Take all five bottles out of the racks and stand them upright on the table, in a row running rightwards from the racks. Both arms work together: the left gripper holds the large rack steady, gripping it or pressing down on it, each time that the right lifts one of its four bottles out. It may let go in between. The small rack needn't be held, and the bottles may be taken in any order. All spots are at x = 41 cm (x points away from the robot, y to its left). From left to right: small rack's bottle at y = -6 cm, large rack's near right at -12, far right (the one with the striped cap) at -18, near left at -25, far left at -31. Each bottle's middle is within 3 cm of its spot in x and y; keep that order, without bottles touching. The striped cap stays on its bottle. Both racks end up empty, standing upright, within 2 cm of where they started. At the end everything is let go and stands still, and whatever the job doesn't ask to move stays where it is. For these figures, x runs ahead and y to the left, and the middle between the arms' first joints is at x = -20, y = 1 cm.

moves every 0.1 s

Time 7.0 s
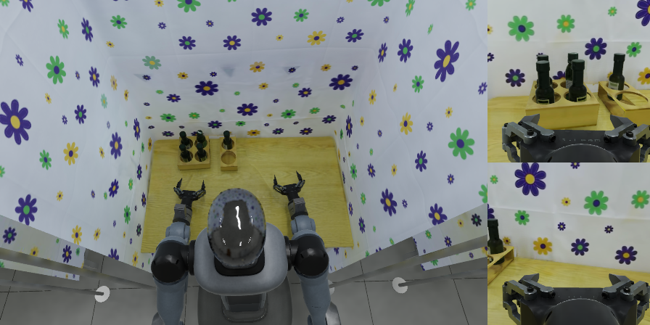C563 R548815401484526595598496518104e570796240 L439822395508529595600503491104e433797233

R493500504500499500460 L496500505500501500460
R485499507500499500460 L491501510501501500460
R472499514501498501469e516510521 L482502520501502500460e466507519
R462499519501497501488e519514530 L478503526501503499460e458508525
R451500523501494501500 L470503533502503500460
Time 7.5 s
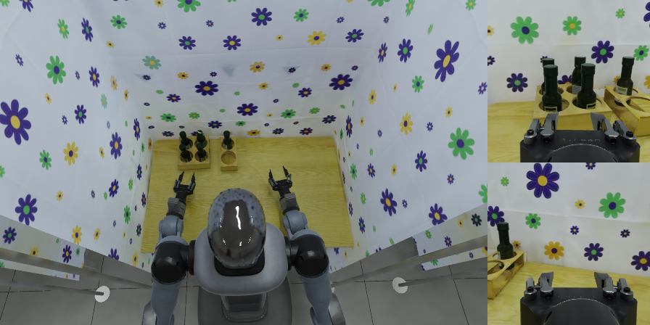C563 R535815407480525595598496522062e573801249 L432822404513527595599501486042e423800241

R445499526501494501500 L466504538502504499460
R443499528501495501500 L466505536502503500465
R442498529501495502500e497521551 L470506531501502500479
R442499529501495502500e500517554 L482515521500502499494
R442500529501494501500 L487519514
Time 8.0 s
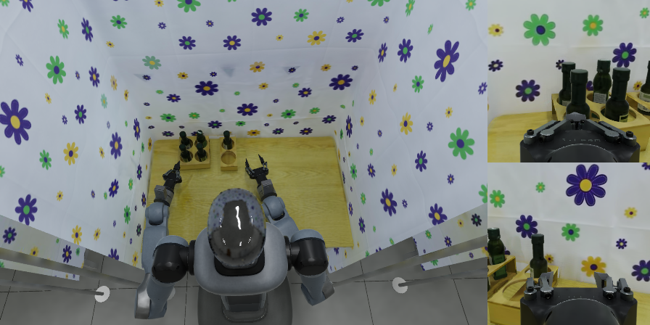C563 R506813422470523593595498531062e569812272 L419825419518524595598501481000e413805257

R443502530501495501500 L495521506
R446502532501495501500e486509554 L499515503
R455505533500496501500e494504554 L500512501
R466505533 L501512501
R478506526 L501512501
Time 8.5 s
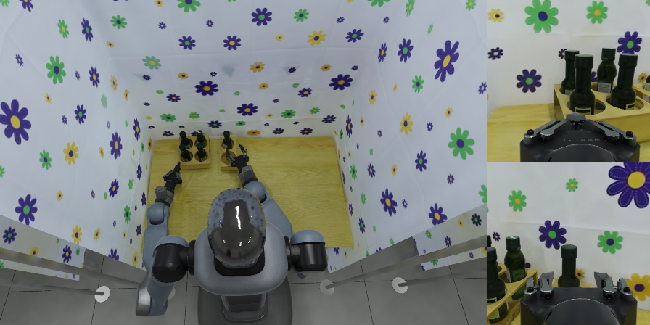C563 R483814438464521591593500537062e561816295 L419831421518523596598501481000e414806259

R486505520e504497531 L501513501
R495504511e512497521 L501513500
R499502504 L501512498
R499502500 L500512497
L500512497
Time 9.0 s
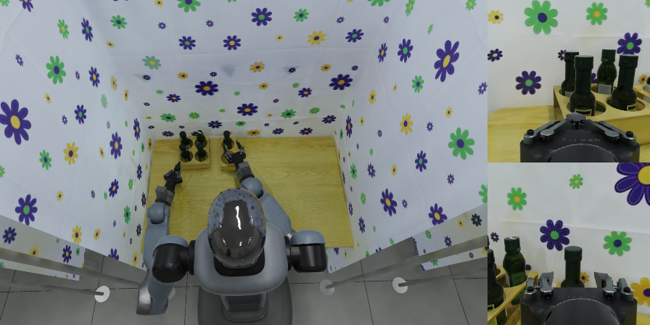C563 R481815442464521591593500537062e562815303 L419831422518522596598501481000e414807260

L501512497
L500512497
L500512497
L501512497
R496502509 L501512497
R493504516 L500512497
R493503512e508495521 L500512497
R495503510e513494522 L501512497
R496502511 L501512497
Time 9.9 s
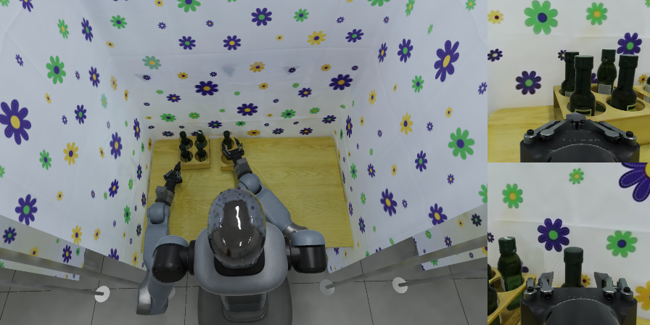C563 R478817448464521591593500536062e563813311 L419831422518522596598501481000e414807260

R495502510 L500512497
R495503508e506495514 L500512497
R495502506e509494516 L501512497
R498501507501499499486 L501512497
R497501506500499500486 L500512497
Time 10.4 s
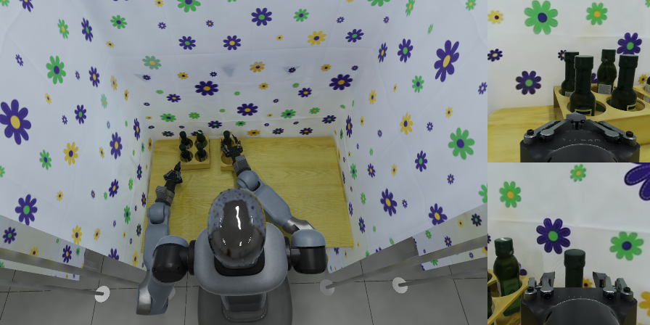C563 R477818452464521591593500537054e565811317 L419831422518522596598501481000e414807260

R498502506500500500490 L500512497
R498501504500500500460e507495512 L501512497
R498500502500500500460e510494513 L501512497
R500499501501499499463 L500512497
R500500500500500500471 L500512497
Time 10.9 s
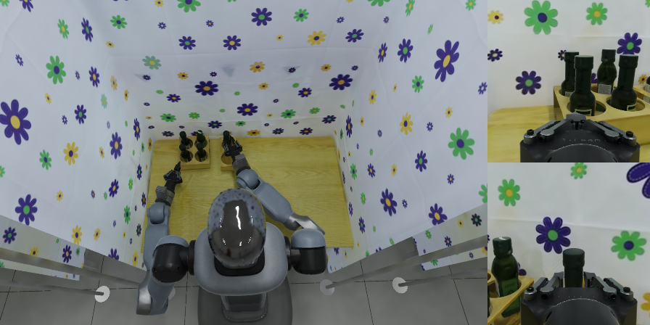C563 R476818453463521591593500537030e567809321 L419831422518522596598501481000e414807260

R500500501500500500471 L501512497
R500500500500500500471 L501512497
R500499500 L500512497
L500512497
L501512497
L501512497
R500492499 L500512497
R500484499 L500512497
R501467499 L501512497
R501452500e508493514 L501512497
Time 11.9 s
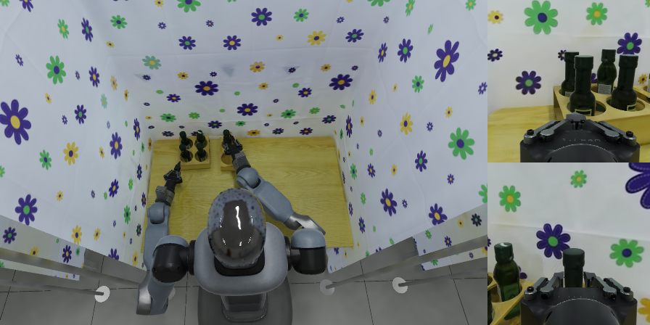C563 R477812452464523590593499537030e568809322 L419831422518522596598501481000e414807260

R505447500e510491516 L500512497
R507450498502501501490 L500512497
R522467495502505501490 L501512497
R533478493502507501490e520497494 L501512497
R546498490501508500490e529497485 L500512497
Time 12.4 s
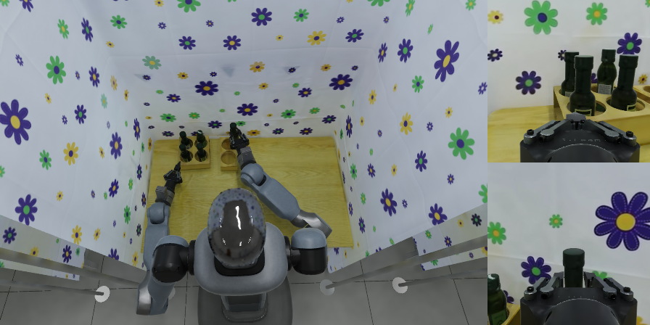C563 R488797450471522593596499530030e575807323 L419831422518522596598501481000e414807260

R551503488501509500490 L500512497
R543518489500508501490 L501512497
R532527492501506501490 L501512497
R519537495501503500490 L500512497
R510540498 L500512497
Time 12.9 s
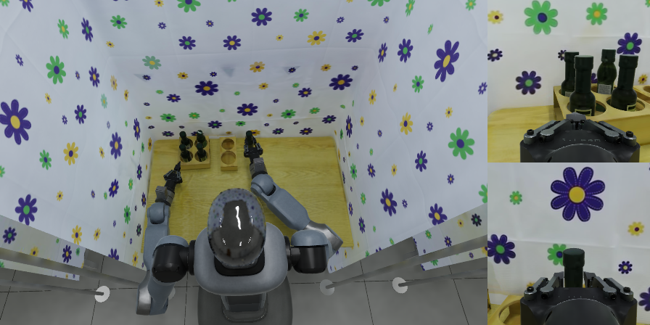C563 R505810446481521596598500520030e584807312 L419831422518522596598501481000e414807260

R503531499 L501512497
R501522500 L501512497
R500513501 L500512497
R500510501 L500512497
R499504500 L501512497
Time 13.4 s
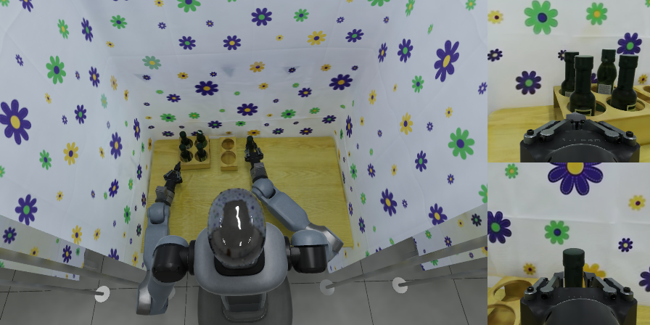C563 R506820446481521596598500519030e584807310 L419831422518522596598501481000e414807260

L500512497
L500512497
R498500500 L501512497
R498500500 L501512497
L500512497
L500512497
L501512497
R499500500500501500518 L501512497
R499500500500501500518 L500512497
R499500500500500500515 L500512497
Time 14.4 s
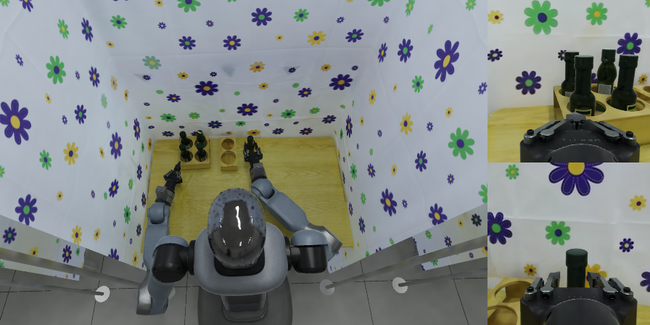C563 R506820446482520596598500519044e583808309 L419831422518522596598501481000e414807260

R501500500500500500505 L501512497
R502499494 L501512497
R503498488 L500512497
R506496477 L500512497
R507494468 L501512497
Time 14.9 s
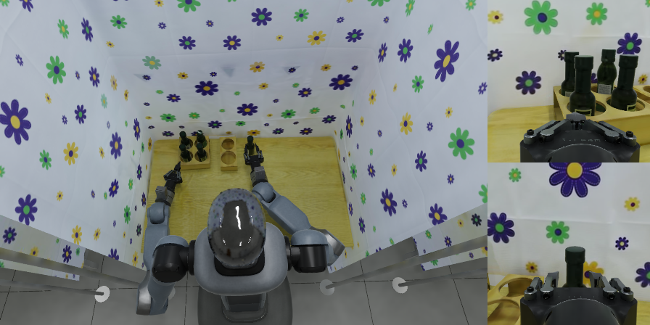C563 R507819440482521596598500518046e586808305 L419831422518522596598501481000e414807260

R503493459500499500500 L500512497
R499491455500498500500 L500512497
R484493464500495500500 L501512497
R470493475500492500500 L500512497
R455495486500490500500e485507502 L500512497
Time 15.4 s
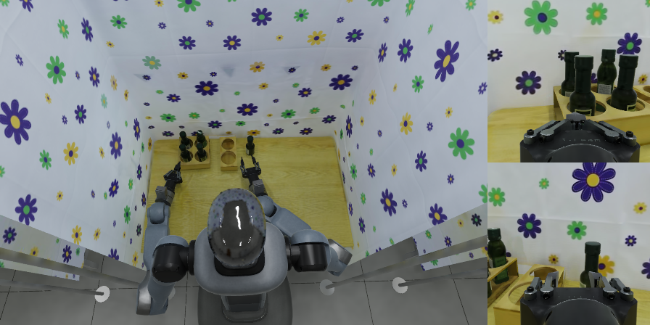C563 R499816423474521594596499527046e590806297 L419831422518522596598501481000e414807260

R444495493500489500500e476511509 L501512497
R439497497500488501516 L500512497
R439498498500488500516 L500512497
R440499498500488499510 L501512497
R439498497500488500500 L500512497
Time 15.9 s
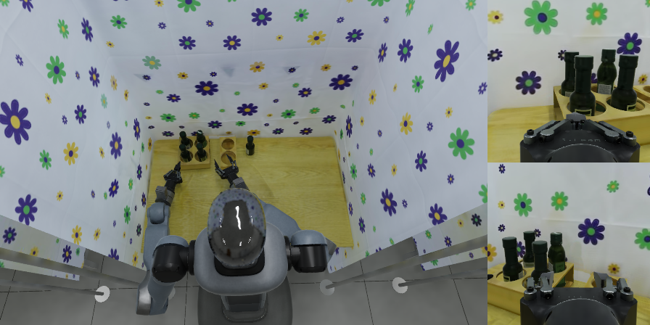C563 R466814420453521586588500548061e577811307 L419831422518522596598501481000e414807260

R449501503500490499500 L500512497
R456503508500492499500 L501512497
R472504513500496500500 L501512497
R483505513 L500512497
R494505508 L500512497
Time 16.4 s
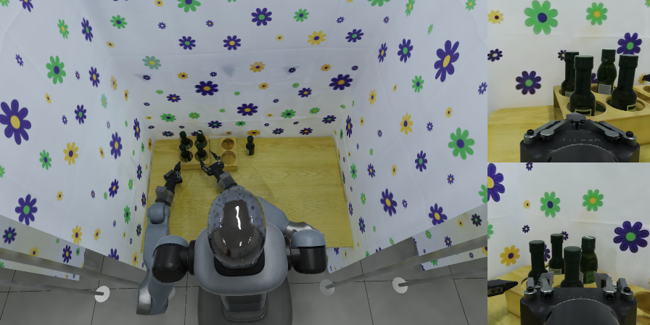C563 R450815425445521581583500556061e567811316 L419831422518522596598501481000e414807260

R498502502e500498506 L500512497
Re503498505 L501512497
L501512497
R502501501 L500512497
R502501501 L500512497
R502501501 L500512497
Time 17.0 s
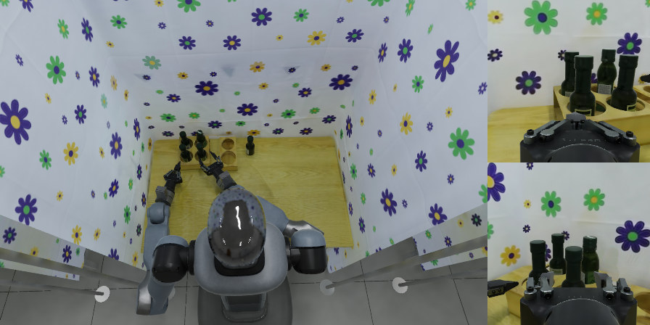C563 R449815425445521581583500556061e567811318 L419831422518522596598501481000e414807260

L500512497
L501512497
L501512497
R495502508 L500512497
R490504514 L500512497
R491502511 L500512497
R493502509e497495516 L500512497
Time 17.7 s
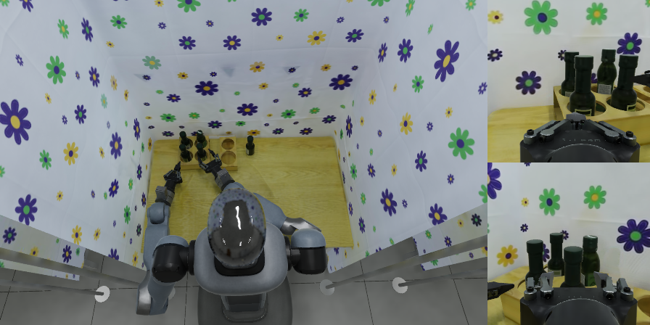C563 R447817429445521581583500556061e565810321 L419831422518522596598501481000e414807260

R492502510e498494518 L501512497
R493502510 L501512497
R495503507 L500512497
R494501504 L500512497
R494501504500499500486e499495512 L500512497
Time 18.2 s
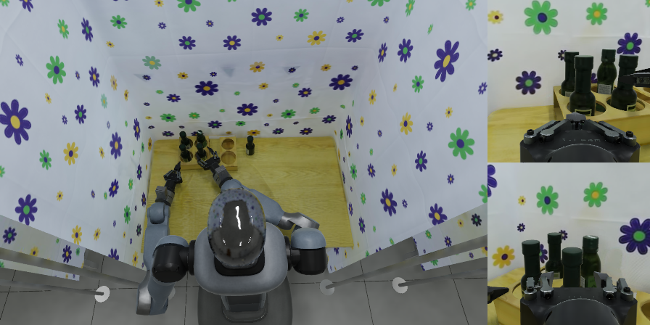C563 R444818433445521581583500556059e563808326 L419831422518522596598501481000e414807260

R494501505500499500486e500493515 L501512497
R496501506501500499491 L500512497
R498502504500500499460 L500512497
R497500501500500500460 L501512497
R497499500500500500463e501496507 L500512497
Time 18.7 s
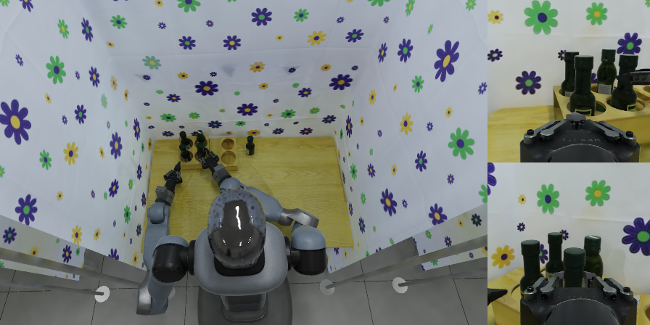C563 R443818435445521581583499556030e563806330 L419831422518522596598501481000e414807260

R498499500500500500471e502496507 L500512497
R499499500500500500471 L501512497
R499499500500500500471 L500512497
L500512497
L500512497
L500512497
L500512497
R499491498 L500512497
R499484497 L500512497
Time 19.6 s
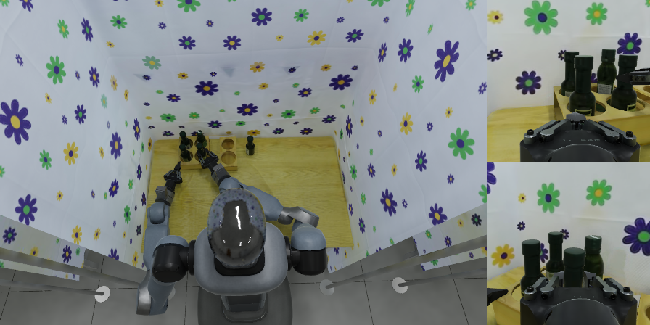C563 R443818434445522581583499556030e564805332 L419831422518522596598501481000e414807260

R498467497 L500512497
R499455499 L501512497
R501446500e504491515 L500512497
R504446499502501502490e504489517 L500512497
R517457498502504502490 L500512497
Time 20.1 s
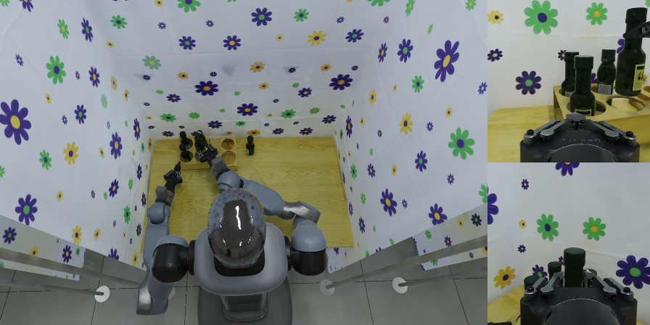C563 R445798434447522582584499554030e566803336 L419831422518522596598501481000e414807260

R527471496501507502490 L501512497
R543486495501511501490 L500512497
R552493493500513501490e524502486 L500512497
R558497492500514500490e528500485 L501512497
R558494492501514500490 L500512497
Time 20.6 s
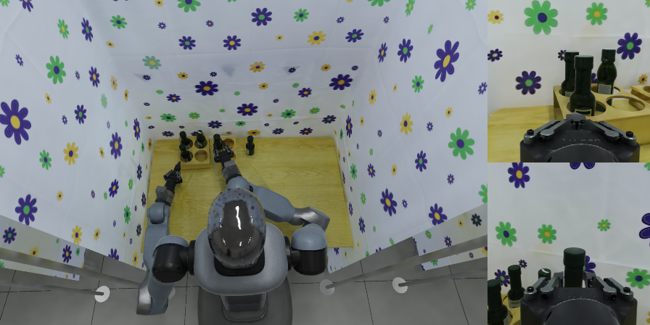C563 R470794432467522592594499534030e575804329 L419831422518522596598501481000e414807260

R558496491501513501490 L500512497
R561496493501514501490 L500512497
R562498494501513501490 L500512497
R560499495501511501490 L500512497
R559504499501508500490 L501512497
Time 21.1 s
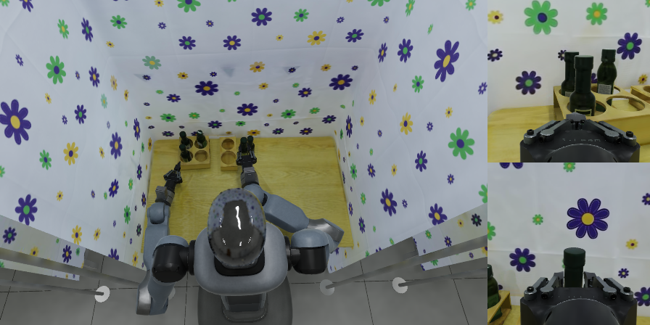C563 R502795429489522597599499512030e587804317 L419831422518522596598501481000e414807260

R555508501501506501490 L501512497
R546514514501504500490 L500512497
R535517525 L500512497
R525522537 L500512497
R517525543e493502508 L500512497
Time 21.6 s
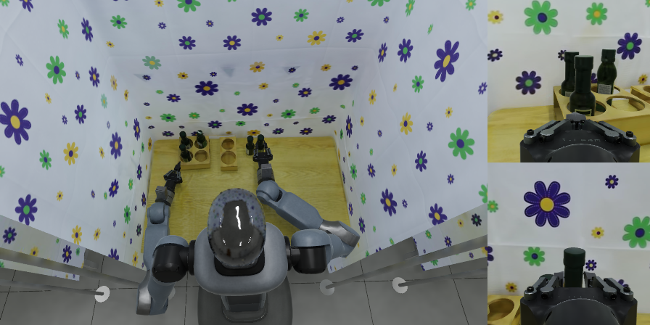C563 R520805440492521597600499508030e598798313 L419831422518522596598501481000e414807260

R510530532e488507504 L500512497
R507533519 L501512497
R503528508 L500512497
R501521502 L500512497
R500513500 L501512497
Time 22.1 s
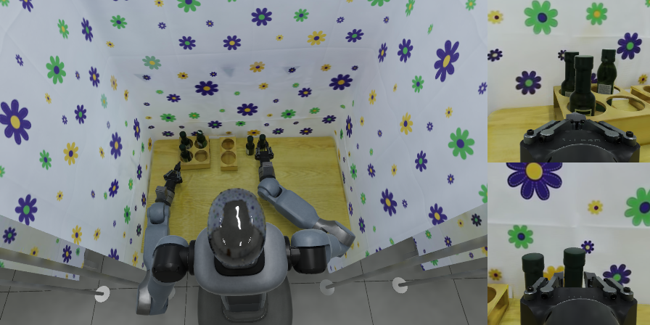C563 R522818447493521598600499507030e595801314 L419831422518522596598501481000e414807260

R500510500 L500512497
R499504500 L500512497
L500512497
L500512497
L501512497
L500512497
L500512497
L500512497
L500512497
R500500500500500501518 L501512497
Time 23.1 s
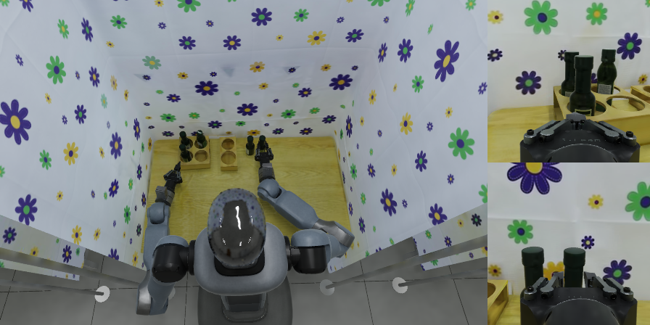C563 R522820447493521598600499507031e594801313 L419831422518522596598501481000e414807260

R500500500500500501518 L501512497
R500500501499500500515 L500512497
R501501500499500500505 L500512497
R501498494 L500512497
R502497487 L500512497
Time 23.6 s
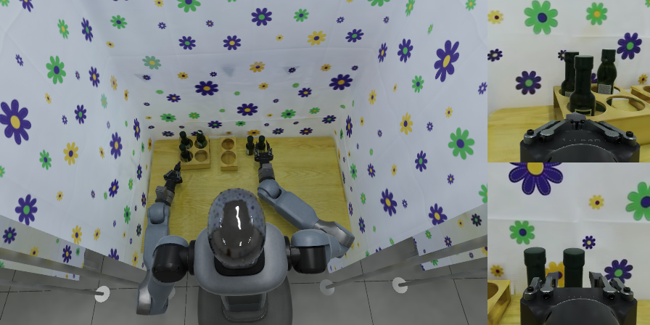C563 R521820445493521598600500508047e595801312 L419831422518522596598501481000e414807260

R504496474 L501512497
R504495464 L500512497
R496494458 L500512497
R491493456500498500500 L500512497
R475496469500495500500 L500512497
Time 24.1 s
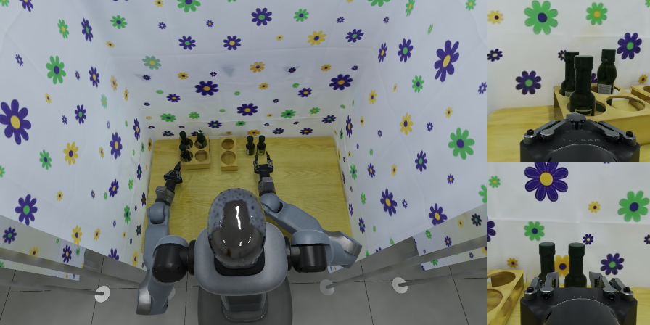C563 R519817427491521597600499509047e599800303 L419831422518522596598501481000e414807260

R464499483500494500500e485511494 L500512497
R449500497500492500500e471517505 L500512497
R441504505499491500500 L500512497
R439504512499491500531 L500512497
R439504513500491500531 L501512497
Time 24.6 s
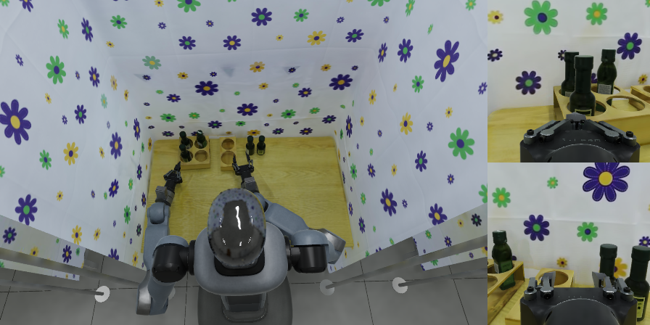C563 R490817428476520595597501525064e585807309 L419831422518522596598501481000e414807260

R439504514500491499521 L500512497
R439506515499491498506e460508523 L500512497
R439504516500492499500e460505524 L500512497
R441506516500492500500 L500512497
R449507519500493499500 L501512497
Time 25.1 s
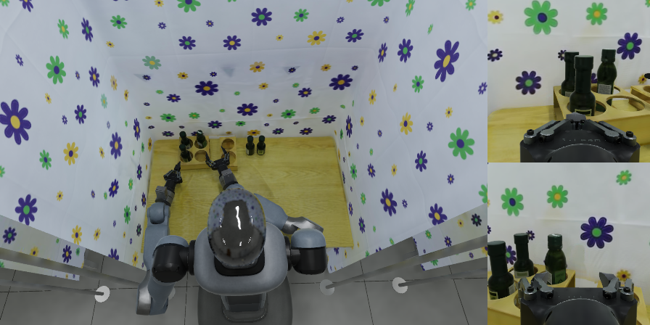C563 R458817435460520590591500541077e566809322 L419831422518522596598501481000e414807260

R459508521499495499500 L500512497
R474508520499497499500 L500512497
R485508518e489491522 L501512497
R495507511e497493515 L500512497
R499503504 L500512497
